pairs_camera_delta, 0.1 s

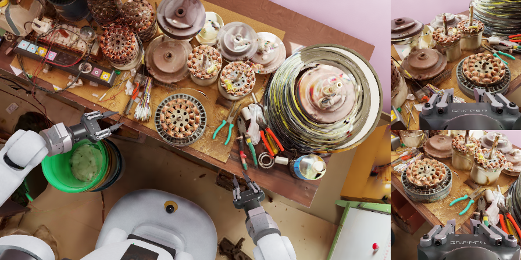R 134 139 1165, -19 -59 79, 94 -34 -2, 25. L -240 -37 1183, 70 -31 65, 47 88 -8, 36. Camera 1351, 1 -12 -99

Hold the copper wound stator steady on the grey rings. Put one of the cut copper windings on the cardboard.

R: position x=-27 y=-17 z=+7 rotation rx=-1.9 ry=+0.3 rz=-4.6 grip=-2 | L: position x=+25 y=-7 z=+11 rotation rx=-0.3 ry=-0.1 rz=+5.0
